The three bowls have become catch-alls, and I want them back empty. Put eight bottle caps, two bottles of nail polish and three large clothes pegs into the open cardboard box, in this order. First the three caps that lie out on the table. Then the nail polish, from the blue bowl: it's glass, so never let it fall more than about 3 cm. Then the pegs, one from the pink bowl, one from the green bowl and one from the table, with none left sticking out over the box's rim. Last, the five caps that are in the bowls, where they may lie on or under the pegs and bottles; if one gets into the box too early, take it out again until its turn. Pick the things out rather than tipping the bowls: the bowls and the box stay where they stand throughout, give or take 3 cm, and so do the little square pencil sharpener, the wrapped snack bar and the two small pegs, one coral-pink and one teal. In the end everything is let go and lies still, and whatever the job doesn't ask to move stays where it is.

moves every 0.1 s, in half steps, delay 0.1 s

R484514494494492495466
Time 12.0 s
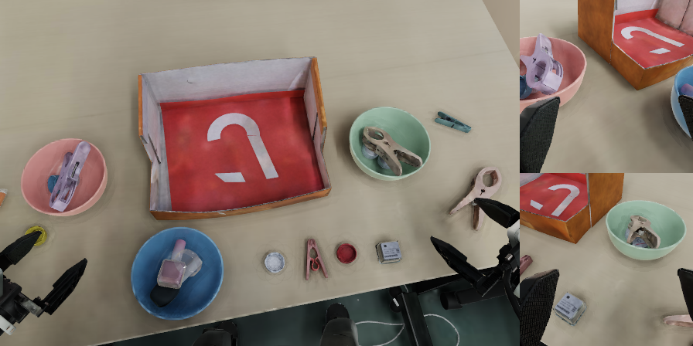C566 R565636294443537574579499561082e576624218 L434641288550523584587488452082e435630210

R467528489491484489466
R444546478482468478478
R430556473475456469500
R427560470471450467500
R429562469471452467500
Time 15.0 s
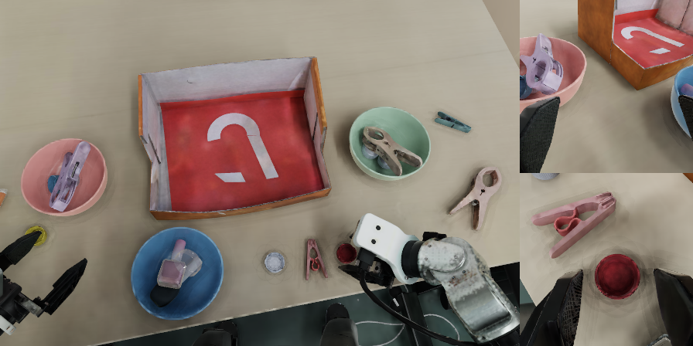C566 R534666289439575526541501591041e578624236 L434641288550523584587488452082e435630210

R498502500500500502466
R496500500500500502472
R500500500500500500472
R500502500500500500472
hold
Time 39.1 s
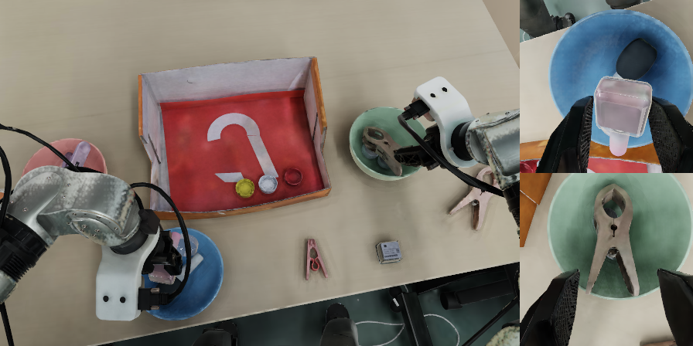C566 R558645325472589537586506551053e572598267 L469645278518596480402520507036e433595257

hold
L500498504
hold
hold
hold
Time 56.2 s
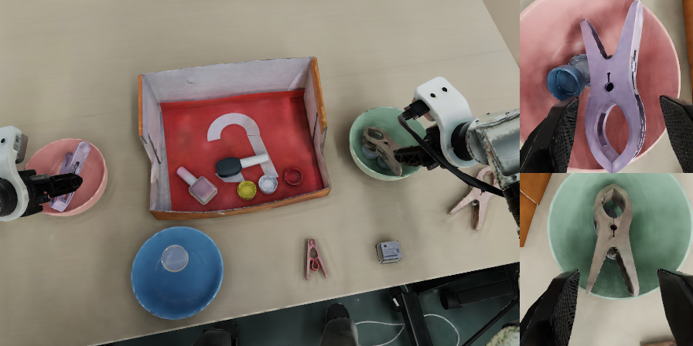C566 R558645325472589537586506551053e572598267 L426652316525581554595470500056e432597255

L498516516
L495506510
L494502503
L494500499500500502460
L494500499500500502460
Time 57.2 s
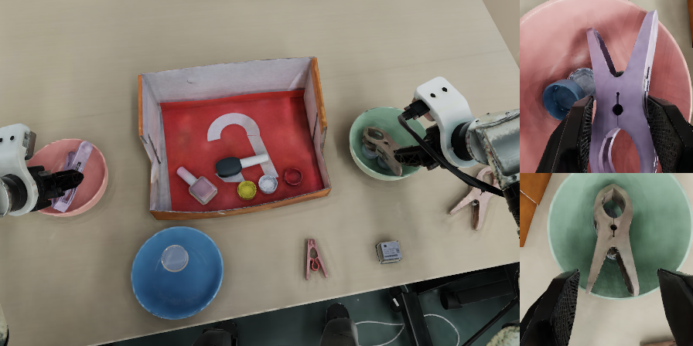C566 R558645325472589537586506551053e572598267 L426655319525580555595470501036e434600258

hold
L500470498
L502442496
L505436490e482470476
L509450487e484480476
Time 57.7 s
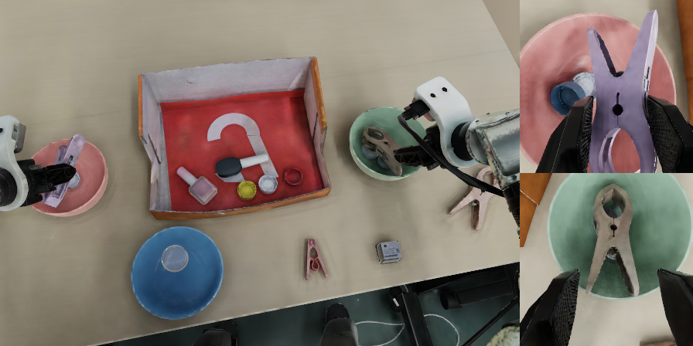C566 R558645325472589537586506551053e572598267 L425647318523580555596471501036e433596257

L511468493
L510482499
L508494503
L506496505
L506496505
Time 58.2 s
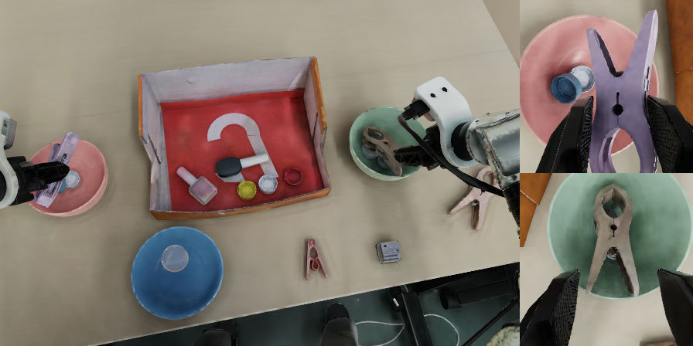C566 R558645325472589537586506551053e572598267 L425644317523581554596471502036e432594255

L508496505
L506496503
L504498502
hold
hold
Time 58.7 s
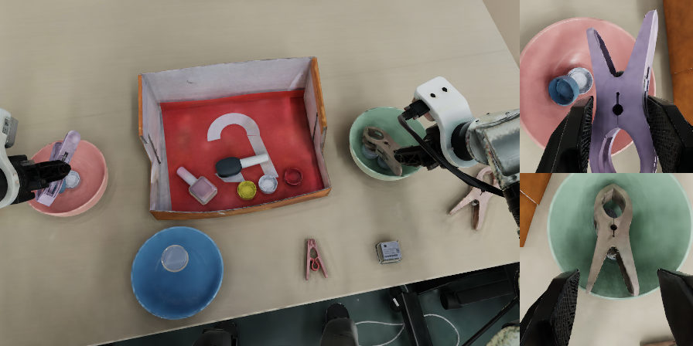C566 R558645325472589537586506551053e572598267 L426643317524580554596471501036e431594254

hold
L502488500510502497490
L502476502521502494490
L506444505539504492490
L513420509551506489490
L545408515557504496490
L574412520554500504490
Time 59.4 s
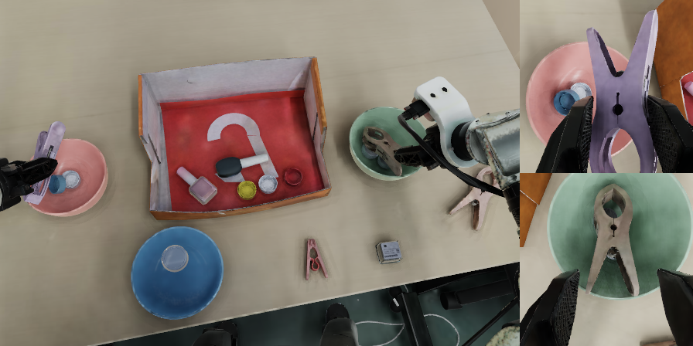C566 R558645325472589537586506551053e572598267 L425635317526567570595469495036e427594245

L622434525545492515490
L648456527536484524490
L664464529533478532490
L662456529533474535490
L642474523526470537490
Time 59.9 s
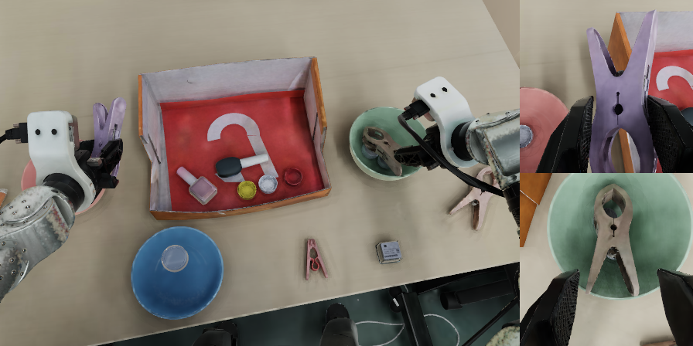C566 R558645325472589537586506551053e572598267 L452627322510549586599487496036e426598243

L625490519522470538490
L586522527518470536490e596570598
L558544538517472532490e599568570
L508576555509468529490
L479596564503470528490
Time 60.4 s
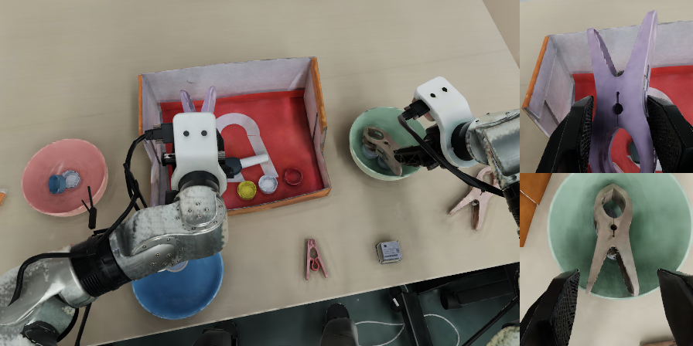C566 R558645325472589537586506551053e572598267 L480631328487537592599509511036e444612265

L462604560486470521490
L458598554473474511490
L465578543466478501490
L469564531462482494490
L475552524473486493490
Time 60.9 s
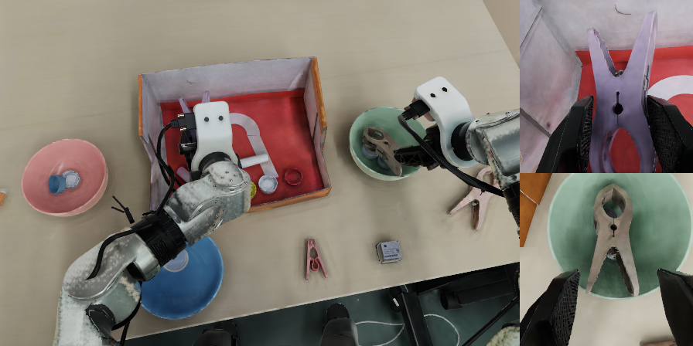C566 R558645325472589537586506551053e572598267 L474652340466550579594522526036e460617270

L480548522483492494490
L484536516492496497490
L485522513
L491506509
L497498508
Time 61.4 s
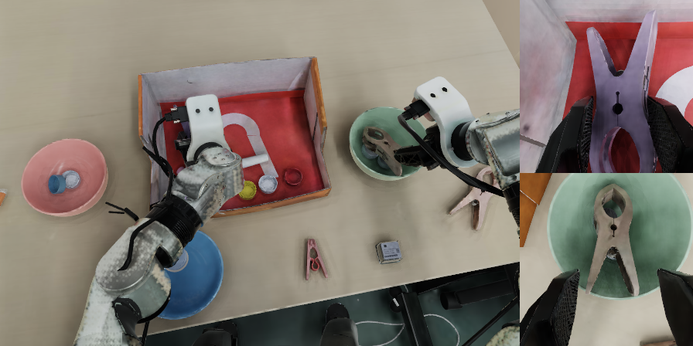C566 R558645325472589537586506551053e572598267 L471660343465559573594520529036e466616271

L499492506504502504517
L500492504504502504517
L502492504504502504515
L502492504504502504500
L502494502
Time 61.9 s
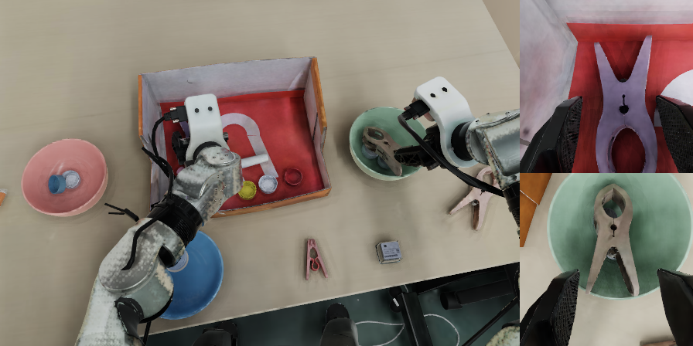C566 R558645325472589537586506551053e572598267 L471660343464558573593521529051e467616271

hold
hold
hold
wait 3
R491518509498504500500 L502494496506506503500
R484536520498506502500 L505488492512512505500
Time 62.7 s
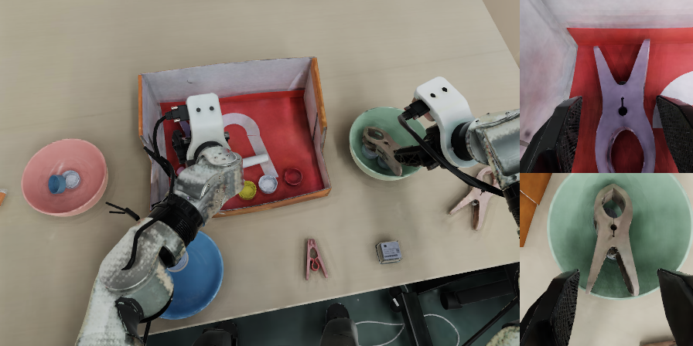C566 R558646325472589537586506551053e571598267 L471659343464556574593522528052e466617271

R481552526498508502500 L512472481523528510500
R487556529498508502500 L525460472533542513500
R492552523498506500500 L536440459534554518493
R496544522 L549426451532564519493
R498530518 L545416434518560524495
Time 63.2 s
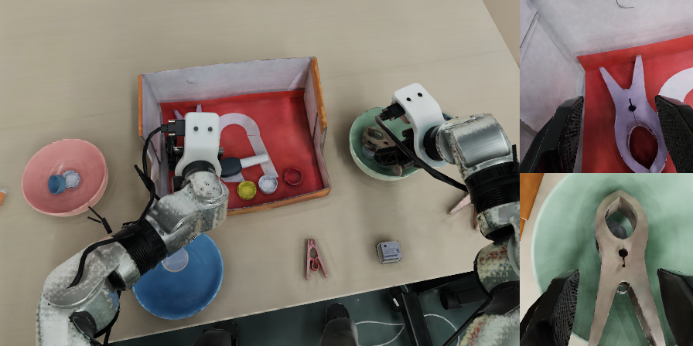C566 R553656330471589536588510546053e566604272 L472650339479538590595529510048e451617266

R499524512 L540414422503556526500
R499510508 L509426416489546531500
R500502504 L473448413478536534500
R498498502502498498460 L438482419470532539500
R498498502502498498460 L423500426468534541500
